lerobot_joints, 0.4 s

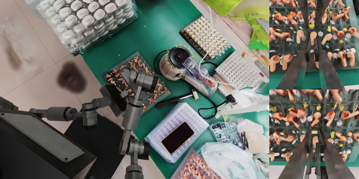R joints 136 -115 -94 -64 -16 110 37, 486 -102 31, 5 -1 -100, -38 -93 -1, 13. L joints -82 -125 155 -81 41 79 -36, 447 -87 27, 49 -27 -83, -41 -91 5, 8. Torso joints 595. Base. Camera 326 -195 903, 19 12 -98, 53 -85 0
{"right_j1.pos": 136.0, "right_j2.pos": -114.6, "right_j3.pos": -94.3, "right_j4.pos": -63.9, "right_j5.pos": -16.2, "right_j6.pos": 110.3, "right_j7.pos": 36.8, "right_grip.pos": 14, "left_j1.pos": -81.5, "left_j2.pos": -125.1, "left_j3.pos": 155.0, "left_j4.pos": -81.1, "left_j5.pos": 40.6, "left_j6.pos": 79.3, "left_j7.pos": -35.7, "left_grip.pos": 8, "t1.pos": 594.8, "forward.pos": 0.0, "left.pos": 0.0, "turn_left.pos": 0.0}

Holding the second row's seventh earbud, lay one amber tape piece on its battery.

{"right_j1.pos": 135.5, "right_j2.pos": -114.5, "right_j3.pos": -94.4, "right_j4.pos": -63.8, "right_j5.pos": -16.2, "right_j6.pos": 109.7, "right_j7.pos": 36.8, "right_grip.pos": 10, "left_j1.pos": -81.5, "left_j2.pos": -125.1, "left_j3.pos": 155.0, "left_j4.pos": -81.1, "left_j5.pos": 40.6, "left_j6.pos": 79.3, "left_j7.pos": -35.7, "left_grip.pos": 6, "t1.pos": 594.8, "forward.pos": 0.0, "left.pos": 0.0, "turn_left.pos": 0.0}
